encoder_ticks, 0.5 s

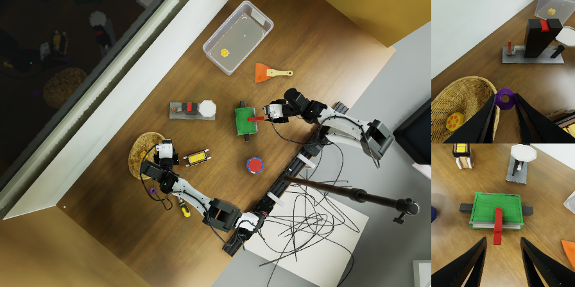R joints 3 63 25 -11 -28 -35, 271 -151 104, 53 50 -68, 73 -68 7, 50. L joints 10 122 90 -26 40 49, 518 239 124, 52 -56 -64, -75 -66 -4, 28. Camera 314 157 1424, 4 -5 -100, -77 -64 0
2081,2769,2328,1924,1732,1649,50,2163,3432,3068,1754,2505,2601,28

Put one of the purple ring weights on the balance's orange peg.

2081,2770,2328,1924,1732,1649,50,2084,3509,3201,1747,2463,2519,0
